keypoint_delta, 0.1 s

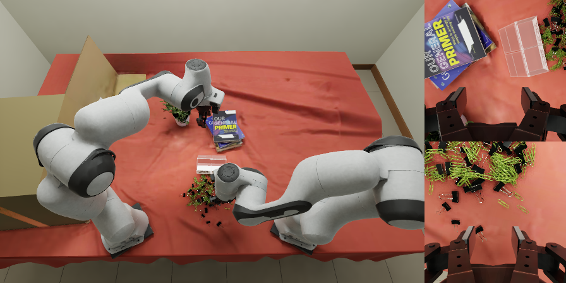R 61 1010 255, 1 100 -3, 97 -1 23, 41. L -23 867 595, 8 100 0, -30 3 -95, 60. Camera 1181, 1 88 48, 100 -1 0

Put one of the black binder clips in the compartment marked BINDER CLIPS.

R495532482500499486504500505 L518508547517499501493501497
